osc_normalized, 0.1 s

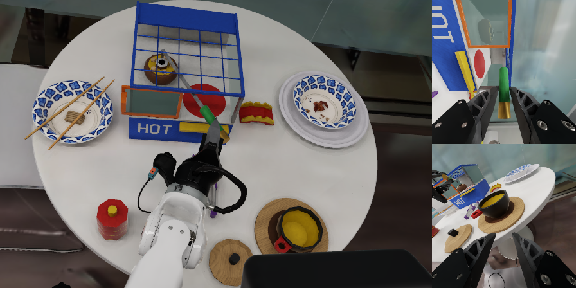R 168 -250 21, 90 10 -43, -8 -91 -40, 29. L 459 -50 174, 94 -34 0, 0 0 100, 18. Camera 5 141 856, 50 -23 -83, -13 -97 19

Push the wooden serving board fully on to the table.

[-0.001, -0.001, -0.004, -0.230, -0.017, 0.096, 0.14, 0.000, 0.000, 0.000, 0.000, 0.000, 0.000, 1.00]
